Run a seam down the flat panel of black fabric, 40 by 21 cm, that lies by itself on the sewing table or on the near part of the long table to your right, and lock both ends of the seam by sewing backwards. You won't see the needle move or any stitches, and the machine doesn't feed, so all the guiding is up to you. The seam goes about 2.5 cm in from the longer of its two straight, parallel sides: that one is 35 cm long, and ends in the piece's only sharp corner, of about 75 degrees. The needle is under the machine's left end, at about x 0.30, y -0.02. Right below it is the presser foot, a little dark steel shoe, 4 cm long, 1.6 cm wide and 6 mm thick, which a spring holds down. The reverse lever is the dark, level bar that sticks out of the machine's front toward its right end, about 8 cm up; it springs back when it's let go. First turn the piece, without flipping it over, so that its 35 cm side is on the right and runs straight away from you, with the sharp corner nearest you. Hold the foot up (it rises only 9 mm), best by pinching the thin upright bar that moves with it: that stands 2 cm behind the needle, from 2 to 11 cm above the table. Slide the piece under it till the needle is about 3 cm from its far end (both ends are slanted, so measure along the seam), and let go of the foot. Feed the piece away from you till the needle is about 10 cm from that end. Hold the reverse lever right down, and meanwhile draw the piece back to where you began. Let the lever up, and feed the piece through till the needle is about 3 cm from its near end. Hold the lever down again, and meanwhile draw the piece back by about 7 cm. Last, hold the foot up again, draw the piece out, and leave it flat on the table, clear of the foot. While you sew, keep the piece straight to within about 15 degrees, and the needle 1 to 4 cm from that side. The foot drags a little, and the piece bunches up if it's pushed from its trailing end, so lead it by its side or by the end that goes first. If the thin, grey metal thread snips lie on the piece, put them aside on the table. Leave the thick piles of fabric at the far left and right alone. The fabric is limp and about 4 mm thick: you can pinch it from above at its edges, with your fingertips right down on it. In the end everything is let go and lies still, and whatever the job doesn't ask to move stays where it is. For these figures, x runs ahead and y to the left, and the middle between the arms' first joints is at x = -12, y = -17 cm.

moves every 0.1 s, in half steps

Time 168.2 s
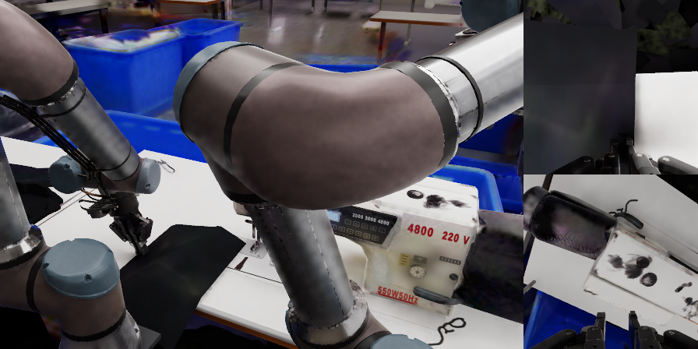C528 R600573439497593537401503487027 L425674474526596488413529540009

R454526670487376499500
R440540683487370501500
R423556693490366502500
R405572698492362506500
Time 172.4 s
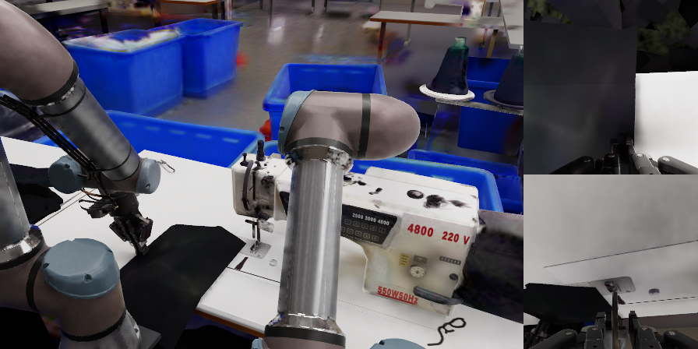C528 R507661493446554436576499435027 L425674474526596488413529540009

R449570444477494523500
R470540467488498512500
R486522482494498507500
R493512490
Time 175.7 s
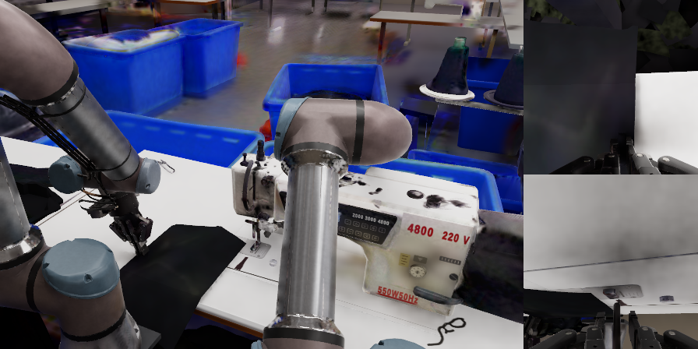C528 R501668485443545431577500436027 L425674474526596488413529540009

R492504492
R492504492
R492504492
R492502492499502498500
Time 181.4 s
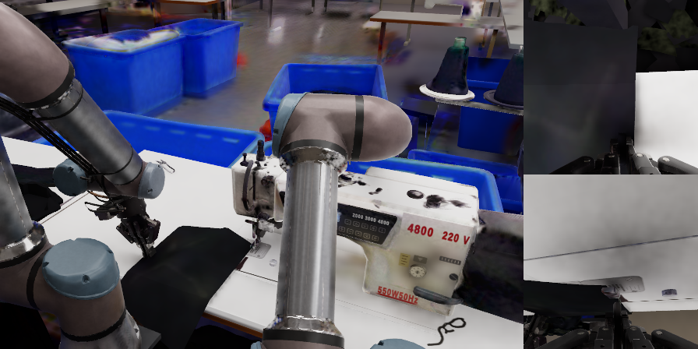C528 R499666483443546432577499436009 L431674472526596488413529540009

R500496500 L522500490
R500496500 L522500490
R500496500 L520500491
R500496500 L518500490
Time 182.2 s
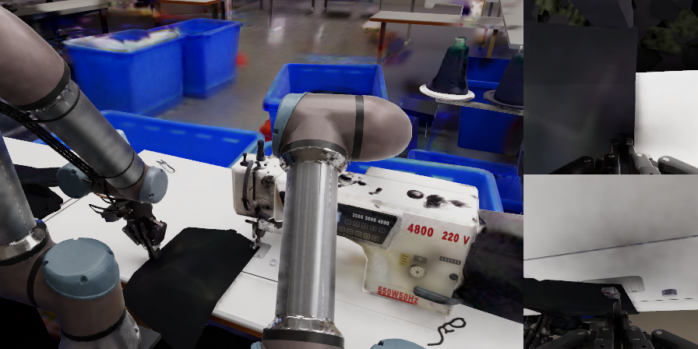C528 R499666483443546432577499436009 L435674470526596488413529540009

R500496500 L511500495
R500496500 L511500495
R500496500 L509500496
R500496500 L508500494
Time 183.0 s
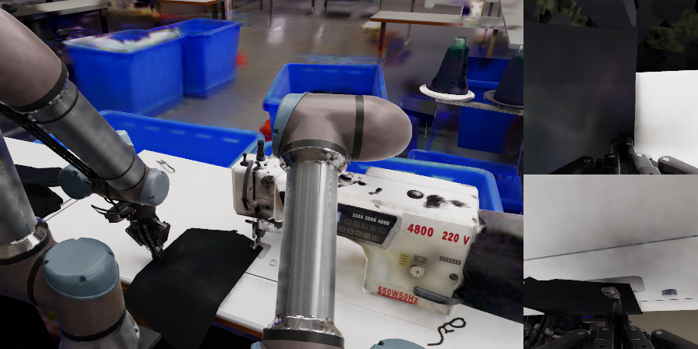C528 R499666483443546432577499436009 L437674469526596488413529540009

R500496500 L509500496
R500496500 L509500496
R500496500 L508500494
R500496500 L505500496
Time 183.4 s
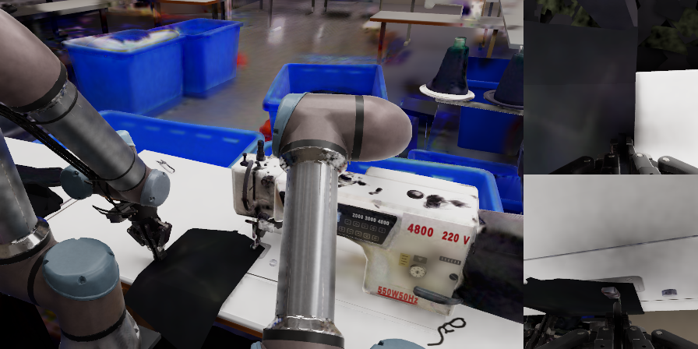C528 R499666483443546432577499436009 L438674469526596488413529540009

R500496500 L503502497
R500496500
R500496500
R500496500
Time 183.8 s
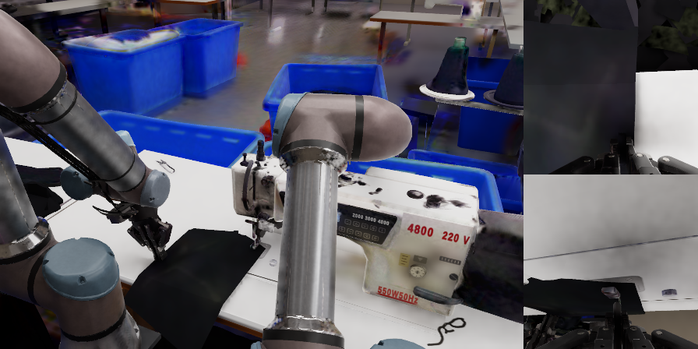C528 R499666483443546432577499436009 L438674468526596488413529540009

R500496500
R500496500
R500496500
R500496500
R500496500
R500504500
R500510500
R500510500500500500518
R500510500500500500518
R500510500500500500518
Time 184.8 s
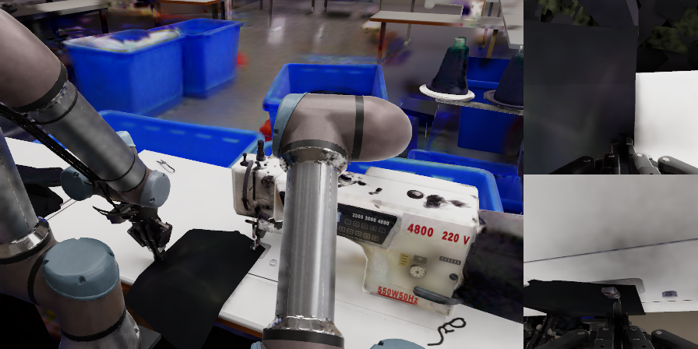C528 R499667483443546432577499436013 L438674468526596488413529540009

R500506500500500500518
R500504500500500500509
hold
hold
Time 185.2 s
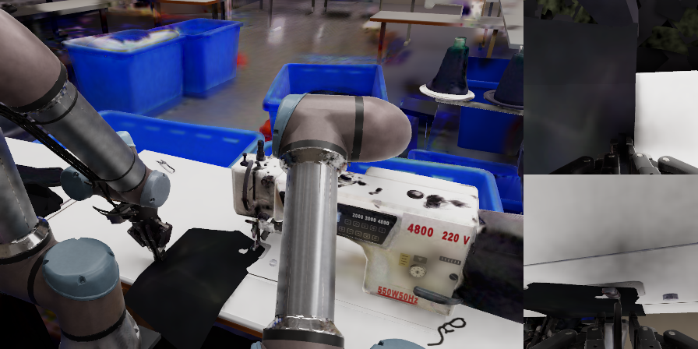C528 R499668483443546432577499436027 L438674468526596488413529540009

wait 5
R506496508 L507498512499498498492
R511494515 L512498523
R516490521 L516498532499496498492
R522490525 L519500540499494498492
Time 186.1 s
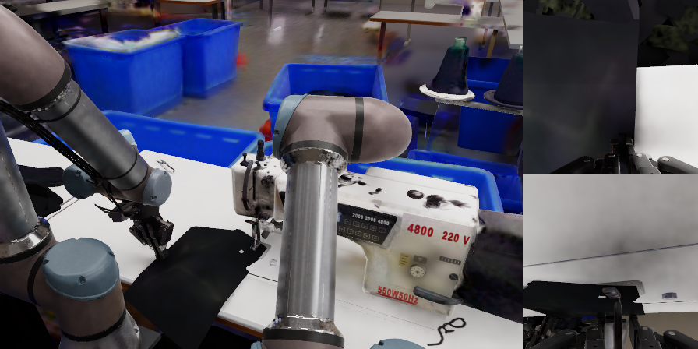C528 R500667484443546432577499436027 L439674470527596488413529539009

R523490527 L521500543500494500492
R524490529 L521500543500494500492
R519492522 L516500532
R518488521 L515500529
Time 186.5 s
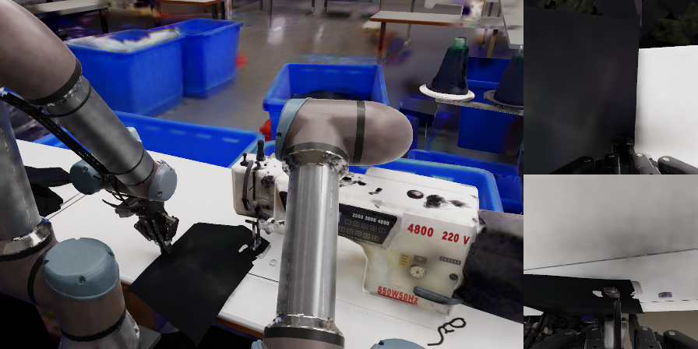C528 R502666487443546432577499436027 L441674475527596488412530537009

R517484519504500498500 L513500525
R516482517 L513500525
R516480517505500496500 L512500523
R514480518505502496500 L512500523
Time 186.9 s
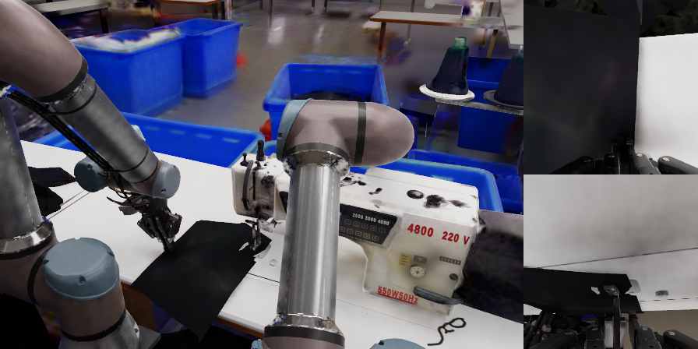C528 R504664489443547432577499436027 L443674478527596488412529536009

R513478516505502496500 L511500521
R513478516505502496500 L511500519
R511480515505500496500 L509500516
R510482513 L508500514
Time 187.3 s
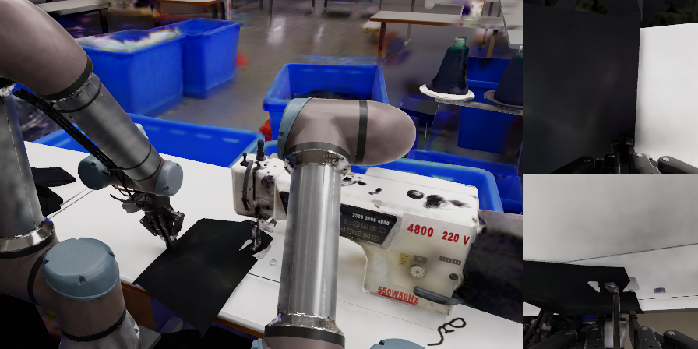C528 R505662491444549433576499435027 L444674480527596488412529537009

R509484511 L507502512
R509484511504500498500 L507502512
R508486509 L507502510
R508486509504502498500 L507500510
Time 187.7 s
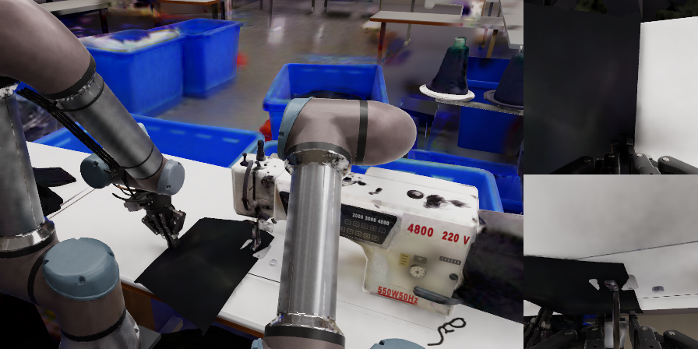C528 R506661492444550433576499435027 L445674481527596488412529536009

R508488508 L507500510
R506488508 L504500509
R506490508503500497500 L504500509
R506490508 L503500507
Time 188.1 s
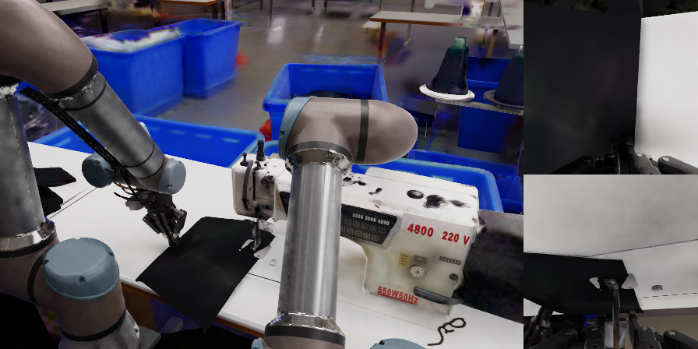C528 R507660492444551434576499435027 L445674482527596488412529537009

R506490508 L503502507
R505490507504500498500 L504502505
R505490507 L504502505
R505490507 L504500505
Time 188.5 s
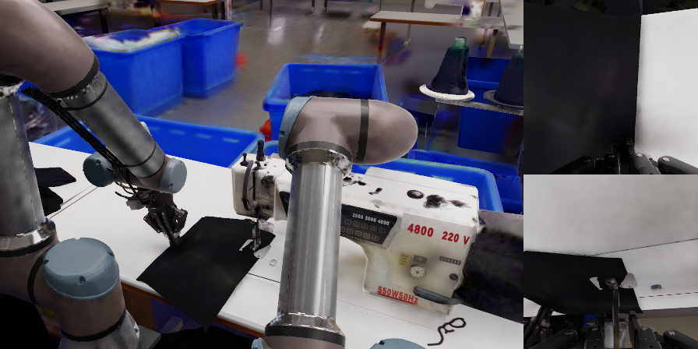C528 R507659493445551434576499435027 L445674483527596488412529536009

R505490507 L505500507
R505490507504500498500 L505500507
R505490507 L503500507
R505490507 L502502506
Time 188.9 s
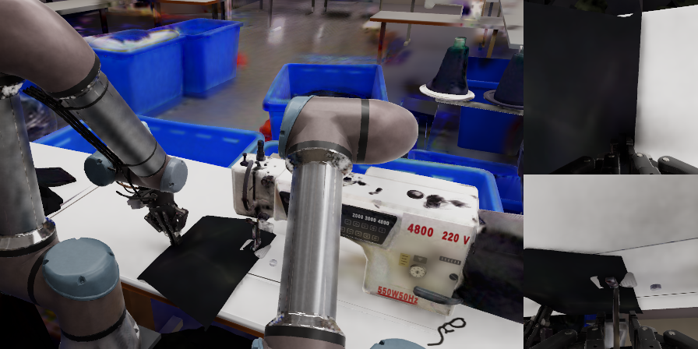C528 R508658494445552435576499435027 L446674484527596488412529537009

R504492505 L502502504
R504494505
R503496503
R502496504
R501496502
hold
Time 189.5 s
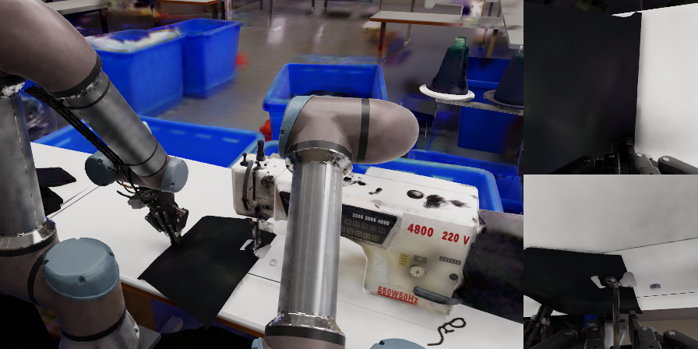C528 R508658494445553435576500435027 L446674484527596488412529536009

hold
hold
hold
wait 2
R523468518509506490540
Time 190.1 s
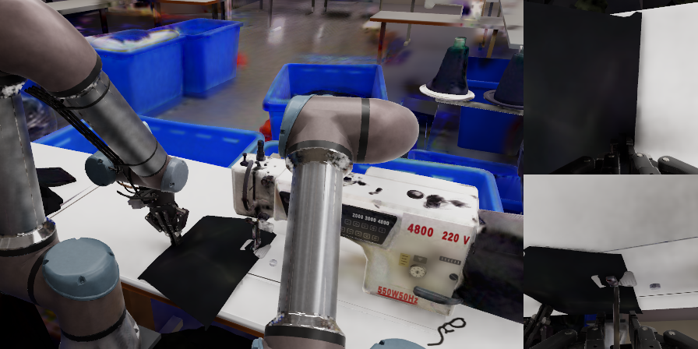C528 R508657494445553436576500435027 L446674484527596488412529536009

R545436537520510480540
R567404554528514470540
R581384565535516465540
R588372571538518462540
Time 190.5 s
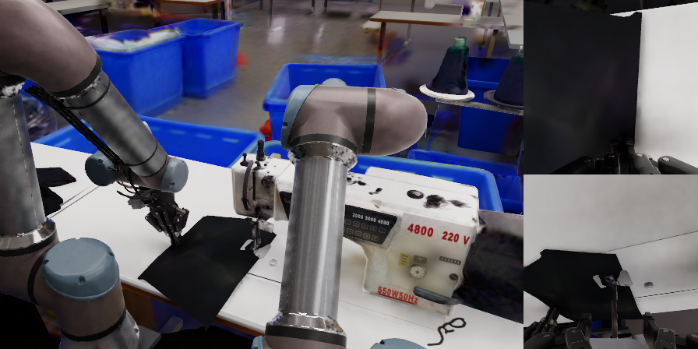C528 R515648500448565444573499431062 L446674484527596488412530536009

R592366576542518460531
R593362577542520460521
R571394558532514469521
R572394560532516469509
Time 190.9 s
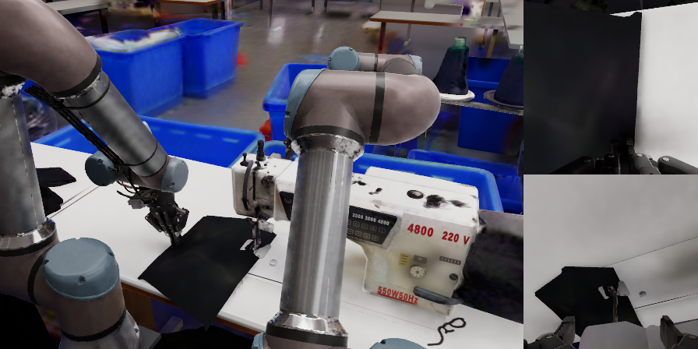C528 R525633508456580459567499426087 L446674484527596488412530536009

R551424541523510477500
R535448531515508485500
R521468517509504492500
R510484509505502496500
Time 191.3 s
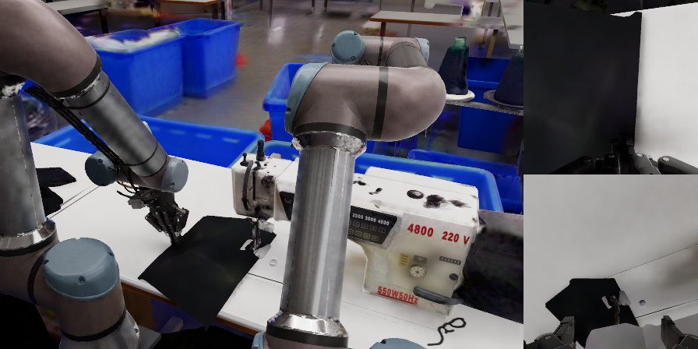C528 R530625513461586467565500424088 L446674484527596488412530536009

R506492504
R503496503
hold
hold
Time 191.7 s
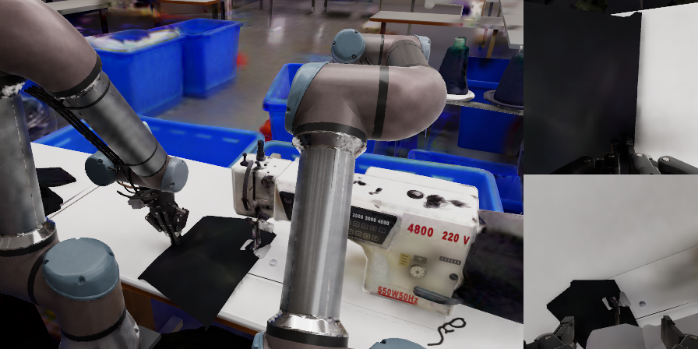C528 R531624513462587468564500423088 L446674484527596488412530536009

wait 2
R503498497
R519486488502504499500
R541466474503508497500
R568442455507514495500
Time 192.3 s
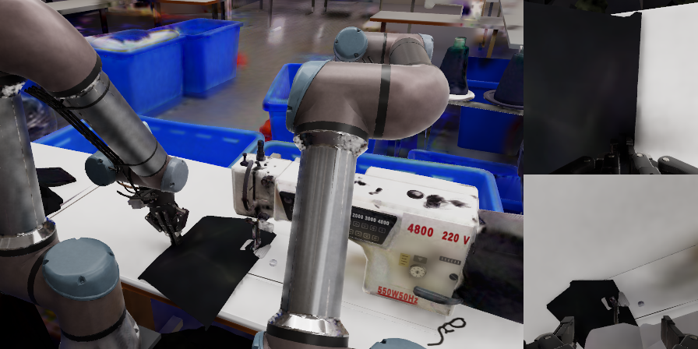C528 R533623512462587469563500423088 L446674484527596488412530536009

R593420433509520492500
R615400408512526488500
R634388381516532487500
R643382353517538484500
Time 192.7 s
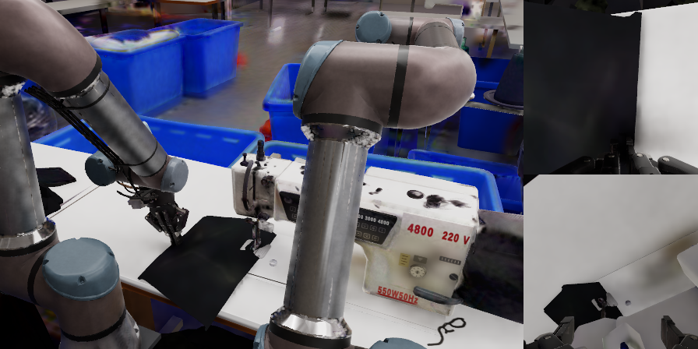C528 R546611502463590477555502417088 L446674484527596488412530536009

R644382324518542481500
R610412356515534485500
R604420337514538483500
R596432319516540482500
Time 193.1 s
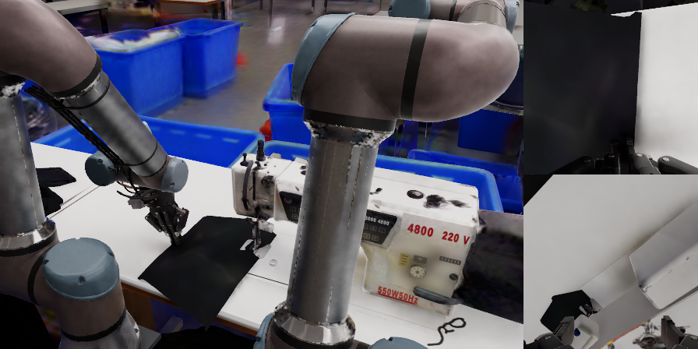C528 R561599484467594489542504409088 L446674484527596488412530536009

R592440290517546479500
R581456266518550477500
R567478253519554474500
R548504250518556472500
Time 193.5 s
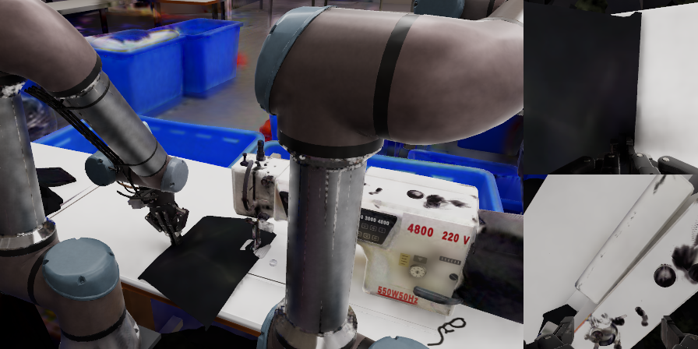C528 R572592457475597503523509403088 L446674484527596488412530536009

R530530258518556470500
R514554271516556471500
R501576292514554472500
R494592315512552473500
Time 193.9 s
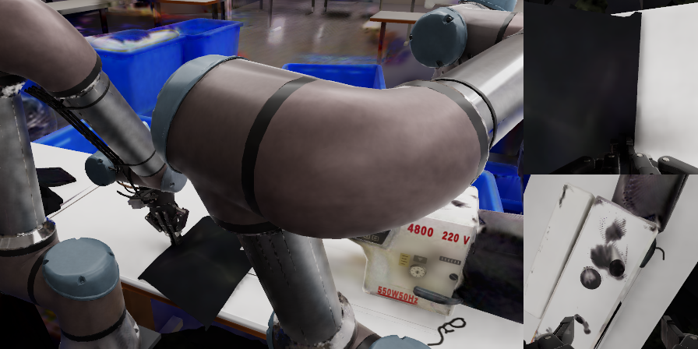C528 R575596429489598514502514401088 L446674484527596488412530536009

R491602338511548476500
R488608363509544476500
R490606387508540479500
R491598410505534482500
